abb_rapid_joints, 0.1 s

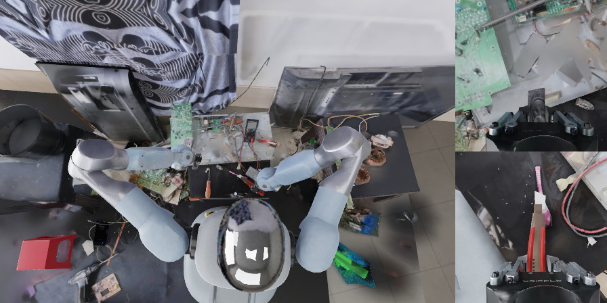R joints 41 70 -118 120 115 -21 30, 270 -85 48, 5 9 -100, 87 -49 0, 31. L joints -51 -38 120 -117 -132 13 -32, 388 232 97, 23 -10 -97, -19 -98 5, 27. Camera 43 49 1340, 31 2 -95, 7 -100 0
T_ROB_R: MoveAbsJ [41.0,70.0,-117.7,120.3,115.2,-20.5,30.4], vmax, fine, tool0;
T_ROB_R: g_MoveTo 30.9;
T_ROB_L: MoveAbsJ [-51.3,-37.5,120.5,-116.8,-132.0,13.5,-32.2], vmax, fine, tool0;
T_ROB_L: g_MoveTo 26.9;

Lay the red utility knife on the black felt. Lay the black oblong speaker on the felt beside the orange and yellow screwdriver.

T_ROB_R: MoveAbsJ [38.5,69.9,-114.6,120.8,124.2,-16.7,37.4], vmax, fine, tool0;
T_ROB_R: g_MoveTo 0.0;
T_ROB_L: MoveAbsJ [-50.4,-35.5,121.6,-119.9,-133.2,10.6,-34.3], vmax, fine, tool0;
T_ROB_L: g_MoveTo 0.0;
